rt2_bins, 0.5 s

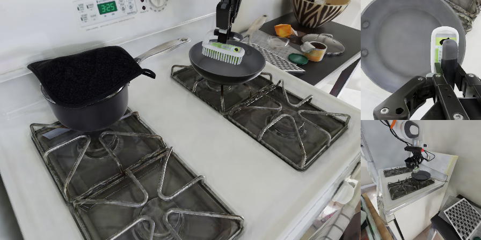R 559 -13 163, 2 3 -100, -21 98 3, 21. Camera 332 509 420, 39 -60 -69, -82 -57 3

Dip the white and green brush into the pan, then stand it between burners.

0 113 176 129 127 128 127 255
